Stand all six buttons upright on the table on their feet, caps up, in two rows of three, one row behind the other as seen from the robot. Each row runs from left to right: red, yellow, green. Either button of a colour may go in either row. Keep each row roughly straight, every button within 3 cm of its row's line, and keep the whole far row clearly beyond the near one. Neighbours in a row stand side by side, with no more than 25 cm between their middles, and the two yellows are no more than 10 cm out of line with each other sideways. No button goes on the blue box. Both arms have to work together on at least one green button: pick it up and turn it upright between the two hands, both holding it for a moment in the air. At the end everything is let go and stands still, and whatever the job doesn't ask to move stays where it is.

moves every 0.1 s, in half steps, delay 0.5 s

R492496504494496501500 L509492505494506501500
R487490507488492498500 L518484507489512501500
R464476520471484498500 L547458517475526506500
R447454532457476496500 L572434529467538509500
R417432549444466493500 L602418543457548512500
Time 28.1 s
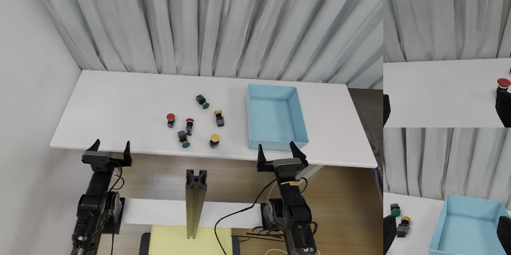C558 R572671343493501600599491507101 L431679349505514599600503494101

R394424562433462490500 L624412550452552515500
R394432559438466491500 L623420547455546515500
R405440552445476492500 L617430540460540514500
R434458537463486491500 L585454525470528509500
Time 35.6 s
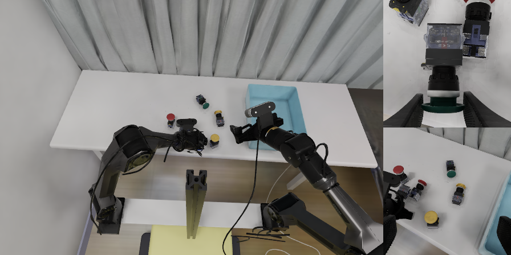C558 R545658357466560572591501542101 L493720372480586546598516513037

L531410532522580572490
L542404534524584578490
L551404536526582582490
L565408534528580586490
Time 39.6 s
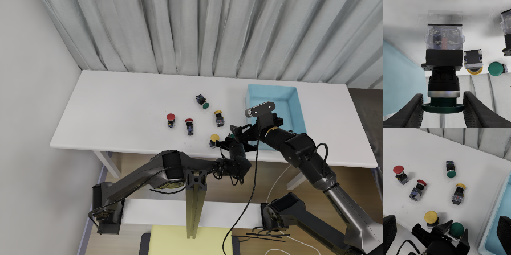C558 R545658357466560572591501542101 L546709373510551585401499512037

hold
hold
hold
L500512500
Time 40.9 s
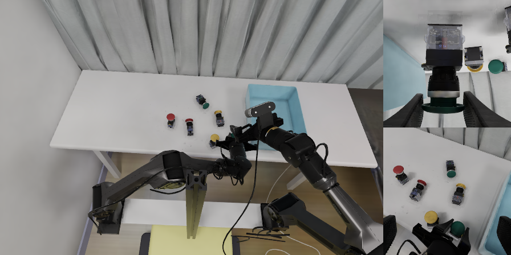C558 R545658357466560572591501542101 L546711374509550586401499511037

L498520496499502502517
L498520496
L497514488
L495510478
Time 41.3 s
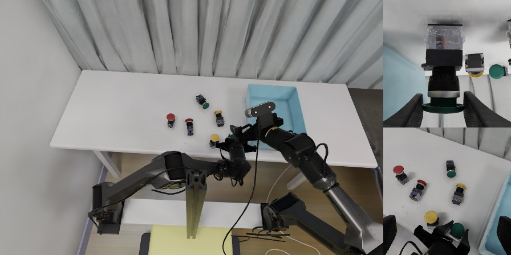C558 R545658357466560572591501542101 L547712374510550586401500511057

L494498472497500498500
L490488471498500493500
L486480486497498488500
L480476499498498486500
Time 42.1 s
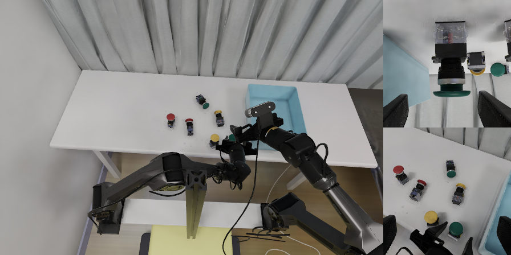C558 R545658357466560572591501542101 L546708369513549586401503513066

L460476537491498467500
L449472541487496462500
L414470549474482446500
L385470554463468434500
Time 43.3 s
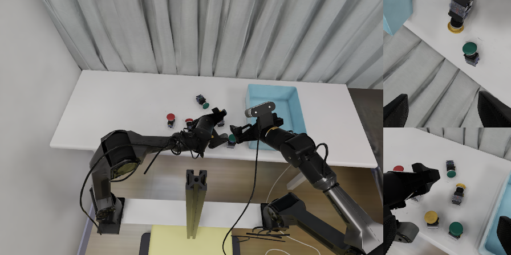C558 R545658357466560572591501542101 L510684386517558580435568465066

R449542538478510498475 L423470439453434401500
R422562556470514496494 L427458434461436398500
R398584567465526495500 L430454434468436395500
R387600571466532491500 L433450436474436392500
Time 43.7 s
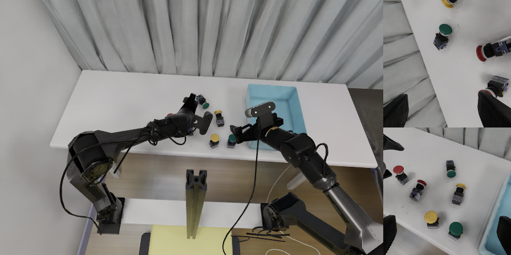C558 R545658357466560572591501542088 L494679383512570570482571432066

R385610564476536491500 L447458448479442399500
R391616556482540491500 L460464460482446404500
R399620547492540488500 L485478483487460426500
R404618541499540489500 L503486500489472443500
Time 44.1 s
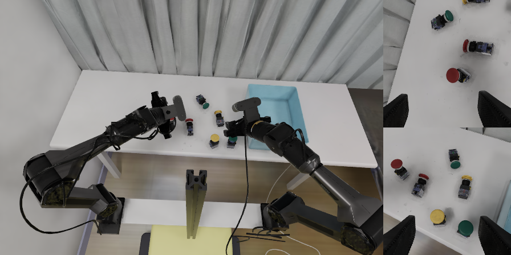C558 R534668365473573563594505534063 L475668371523573564543551426066

R420606533507538491500 L520496516493484461500
R433592529515536491500 L528500525496492473500
R461554523516528492500 L533504532496496479500
R482518519516520492500 L535506533498498483500
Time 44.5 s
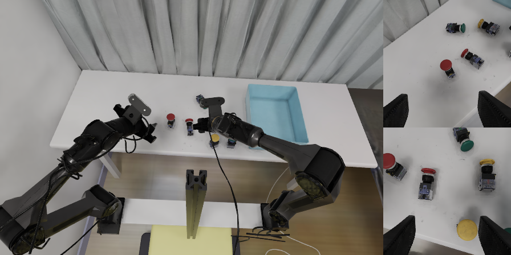C558 R510694376490583555599505511063 L460659359534564569582516444066

R506482515515514491500 L535506533498498483500
R520460513515510491500 L535504533498498483500
R527452511513506490500 L533498532501500486500
R530450511513506490500 L528496530503500487500
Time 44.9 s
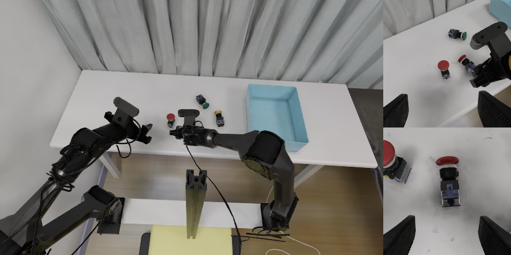C558 R496714378498583556600504497063 L459658357535562570585510448066

R529450508512504489500 L518492525505500491500
R529450508512504489500 L511488519508500493500
R528454507510504490500 L504488511507500498500
R525466504507504491500 L501492506
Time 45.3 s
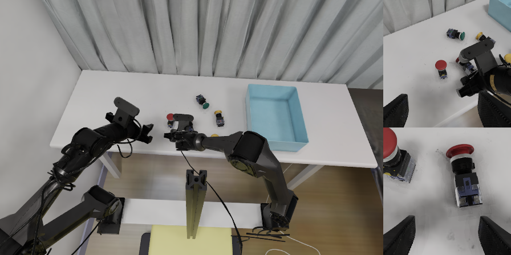C558 R493718379499582557600506493063 L462659359538563568586504448066

R519482502503504493500 L500496503
R514496498501502493500
R508500499
hold
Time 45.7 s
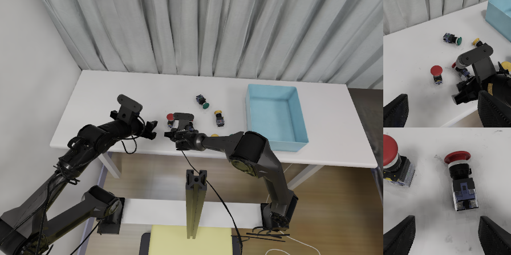C558 R494714380501579561600504493063 L463658361540560569586502449066

hold
hold
hold
R501514508
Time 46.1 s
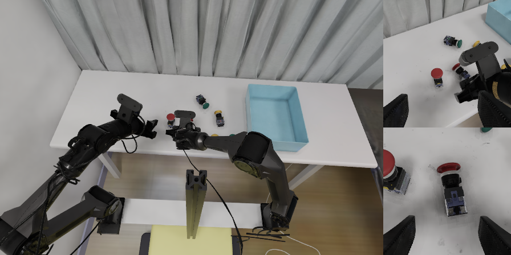C558 R496712381504579562600501492063 L463658361539560569586502449066

R502526517
R503544528
R504560539
R502562542
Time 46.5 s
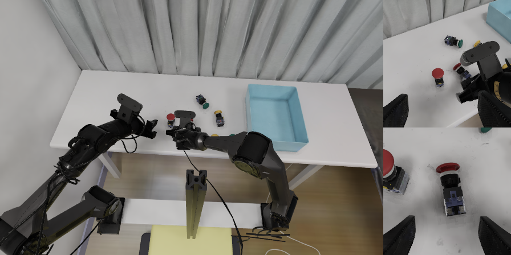C558 R496712381505579562600500492063 L463658361539560569586503449066

R498556542
R495542535
R493532531501500506500
R495520522501502506500
R495514516501502506500
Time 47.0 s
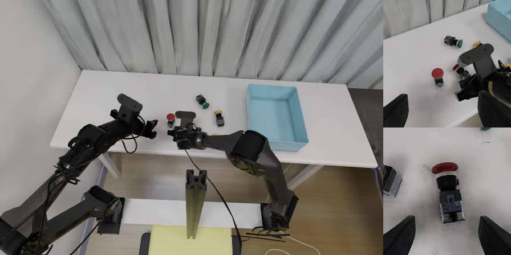C558 R498719384506579561600498492063 L463658361539560569586503449066

R494508513501502506483
R494506511501502506483
R495506509501502506460
R495504509499502504465
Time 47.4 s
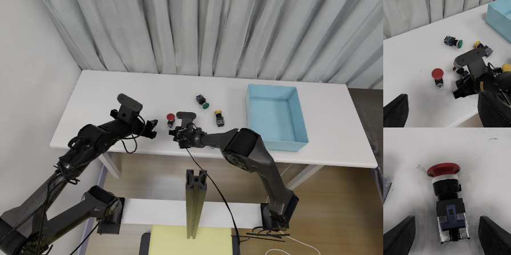C558 R498725388506579561600499492063 L463658361539560570586503449066

R495506509499502504478
R497506507500502503487
R498490506500500503487
R499472504499498502487
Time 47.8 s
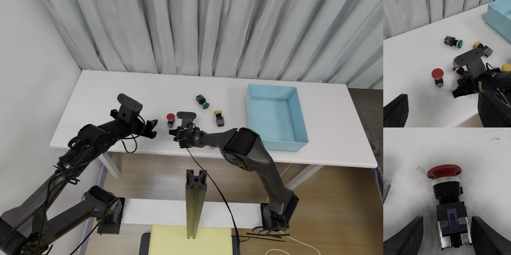C558 R498725389505579562600500492034 L463658361539560570586503449066

R499448520498470509490 L506504512494498498500
R498426537500442516490 L511510522488496496500
R498406554515412522490 L525522556473488486500
R495402560533396526490 L533534583459484478500
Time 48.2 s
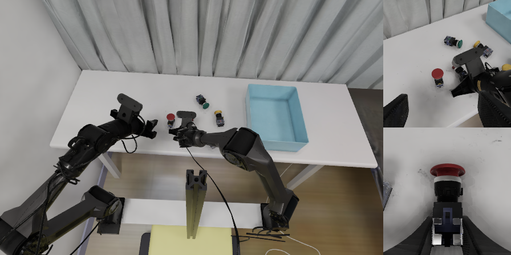C558 R498725390505578562600500492026 L463658361539560570586503449066

R484428536531410525490 L545546613445480469500
R475442521532432521490 L532534579460488476500
R474450513530458517490 L517518534477494484500
R472436529544454525490 L525522546471494479500
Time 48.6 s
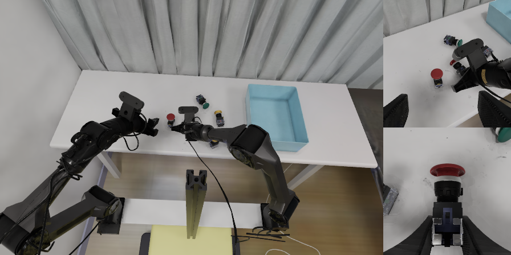C558 R500716397481577560597507522026 L466660367539565565588495452066

R473422543565448534490 L539536585453490465500
R470412548581442539490 L552552618441486453500
R468418533582450538490 L551550610443488449500
R470418525578462537490 L547536591450492450500
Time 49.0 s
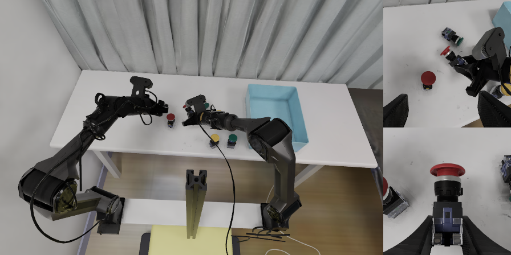C558 R500712401455569557582506557026 L471668382541573554590476463066

R478422518561476536490 L539510554465498457500
R483424515548486533490 L533490526476502466500
R489428514532494531490 L524468496487506474500
R489430514522500530490 L519454479494508482500
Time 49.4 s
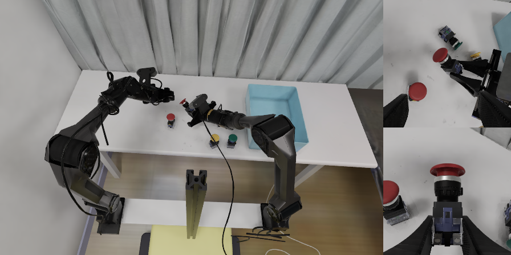C558 R498707407431544558560489579026 L477680404551577538586451484066

R492432514516502528490 L515448468498508486500
R492432514514504527490 L515448466498508486500
R493432515514504527490 L515448466497508488500
R493434515514504527490 L515448466499508489500
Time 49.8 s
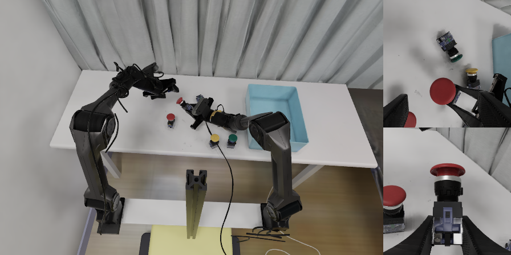C558 R497706407423531556551477583026 L480688414559575531579439495066

R493438512513502526490 L511456470500508490500
R492448507509500520490 L507468478501506493500
R495464503507500513490 L504486485
R496476499505500509490 L502500491
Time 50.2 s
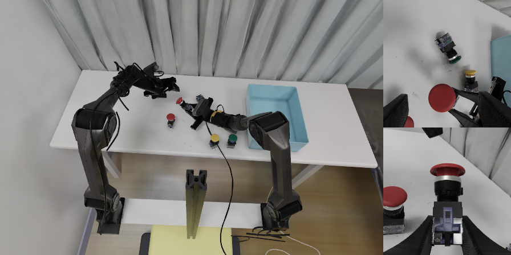C558 R497706408423529557552477582026 L480687414560574530578438495066

R498484499503500505490 L501504496
R497490498 L501504498
R497496498
R498498496
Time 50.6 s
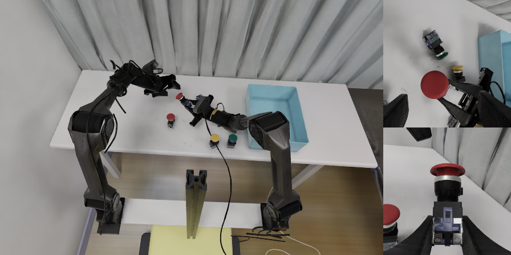C558 R496700410422520559555478581026 L482680410564571529576435493066

hold
hold
hold
R498504499
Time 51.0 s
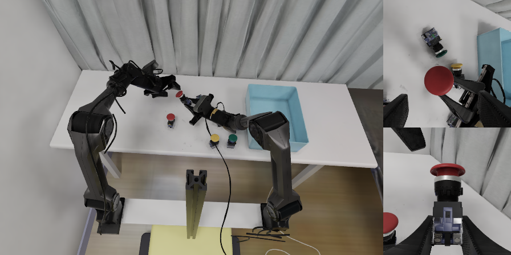C558 R496698410421517559556479580026 L482681410564571529576435493066

R498504499
hold
hold
hold
L509514507
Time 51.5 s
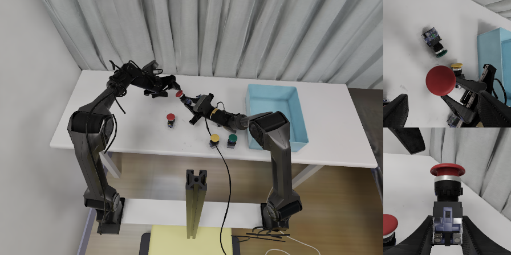C558 R495698410421517559556479580026 L482681410564571528575435493066

L519526515
L529540521
L537548527
L533538526
L527526524
L518512519
L512504514
L507498511504500501492
L505496509504500501492
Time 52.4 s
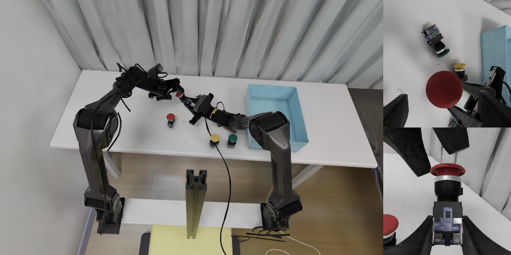C558 R495698410421517559556479580026 L487689412564572527576435494066

L503494510504500501460
L503496510504500501460
L503494510504500501468
L500496510504498501476
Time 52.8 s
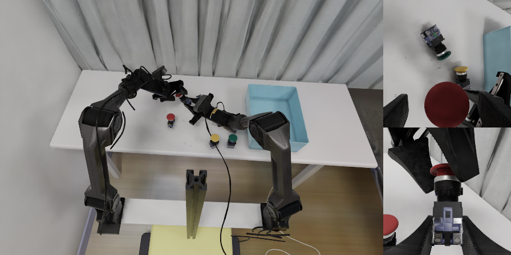C558 R495698410421517559556479580026 L489692413564572527576435494062

L501496508504498501476
L500496510504498501476
L500496510
L501496508
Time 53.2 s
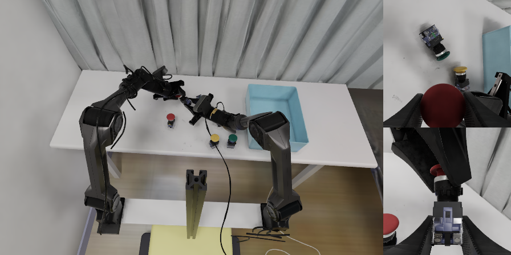C558 R495698410421518559556479580026 L489691413564572527575435493036

L499496507
L498496506
L498496506
L498498506
L496498505
L496498505
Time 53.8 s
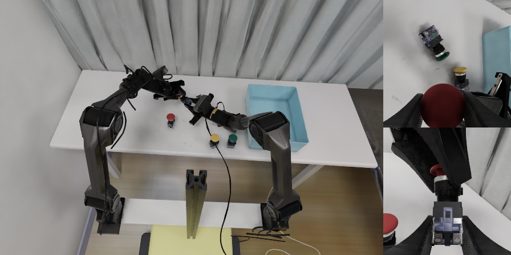C558 R496698410422518559556479580026 L490691413565572527575435493036

L498498503
L498498503
L496498502
L496498502
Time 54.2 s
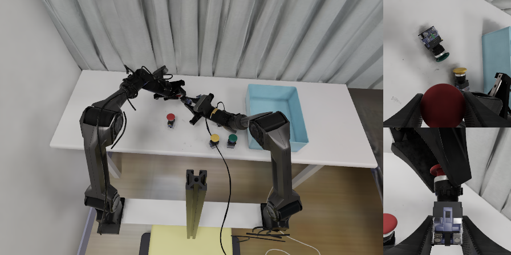C558 R496698410422517560556479580026 L490691414564571527575435493036

hold
R501500498500498500539
R500500497500498500539
R500500497500498500529
R503500500500500500509 L504502488496504499490
R516498492 L506502487494504498490
R528496484 L506502487494504498490
R556506481482520493500 L506502489496504499490
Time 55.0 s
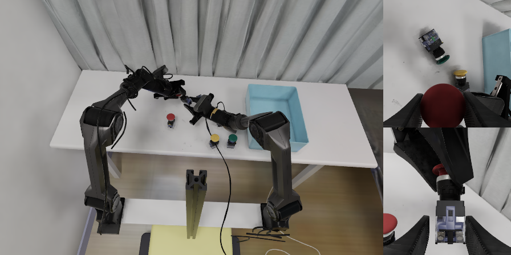C558 R495698410421517559555478581055 L489691416563571531576436493036

R582512484466538485500 L503502493
R600532487442558479500 L494492498
R607554488423572474500 L486480502
R613568480414578470500 L494490472505506519490
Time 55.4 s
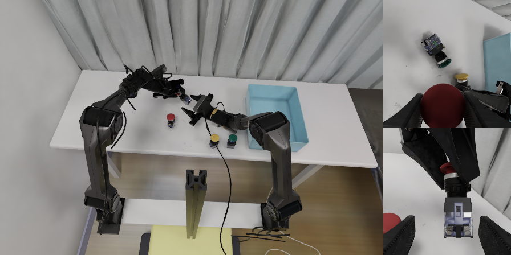C558 R497698407421518558555479581064 L489691415564571530576435493036

R618574471408578468500 L506504438512510540490
R613570465409570466500 L518530397523518557490
R604562463413562469500 L531552371531524563490
R587554465424552473500 L518570366539534567490
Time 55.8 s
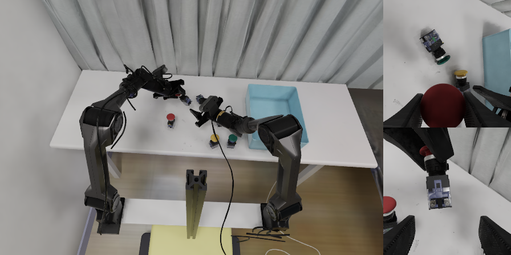C558 R510699406439539570572490569064 L489690415564571528576435492036

R574550465433542475500 L498576371544540566490
R559552468445530482500 L486572396543540552490
R548550469454522484500 L484564421541538538490
R537540473467512487500 L494554459531526519490
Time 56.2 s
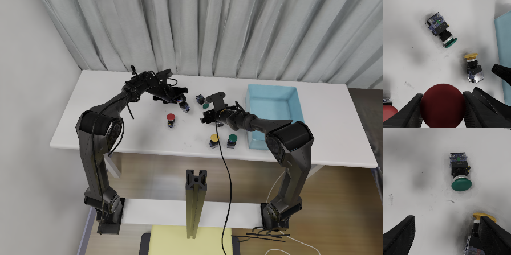C558 R526708402475577559593503536064 L491693399547584528588458478036

R532532477477506487500 L502550484522518507490
R529528477483502489500 L509538502514512501490
R527528478484502488500 L512530507510508500490
R527528478484502488500 L511524509507508501490
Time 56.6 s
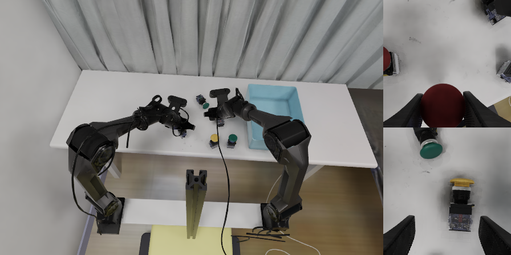C558 R532710400489590542599504517064 L489704377526590535588492454036

R527528478484500488500 L509522507506508502490
R525522482487500490500 L509518505506508502490
R518514487492500491500 L507518503506508502490
R509508492497498495500 L507518503504508501490
